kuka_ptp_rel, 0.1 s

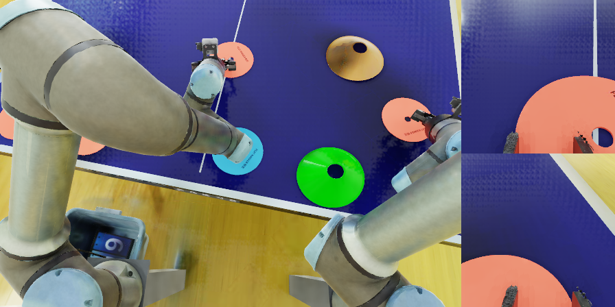R joints 43 -61 142 -215 -76 -191, 497 -551 35, 63 -34 -70, -50 -87 -2, 45. L joints 53 -46 111 -197 -62 -209, 708 92 12, 76 1 -65, 4 -100 4, 45. Camera 79 -2 756, 37 4 -93, 4 -100 -2

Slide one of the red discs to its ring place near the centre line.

L: PTP_REL {A1 0.12, A2 -0.05, A3 -0.14, A4 0.21, A5 -0.38, A6 0.09}
L: GRIP(45.2)
